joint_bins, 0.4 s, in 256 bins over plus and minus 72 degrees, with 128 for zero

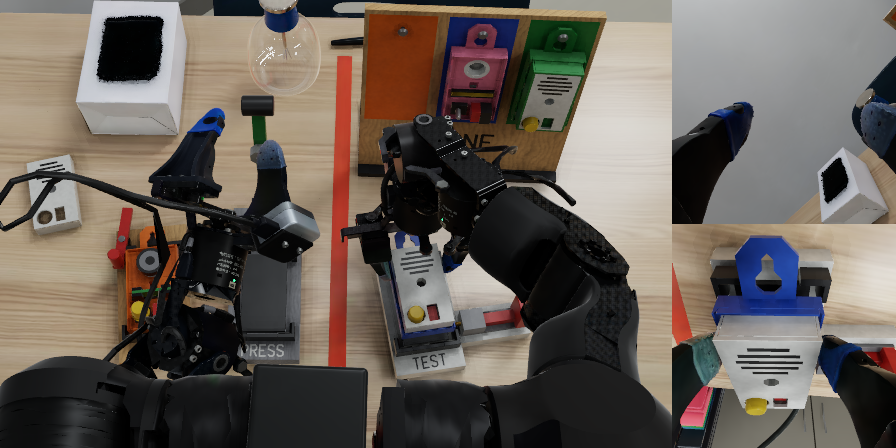R joints 51 12 -69 45 62 -21 -82, 289 -91 60, -23 -4 -97, 18 -98 0, 60. L joints 8 -27 34 113 48 26 19, 321 84 305, 96 -17 21, 7 -57 -82, 70. Camera -99 -8 1012, 42 1 -91, 2 -100 0

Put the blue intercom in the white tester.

128 126 128 124 128 130 129 53 128 128 128 128 128 128 128 199
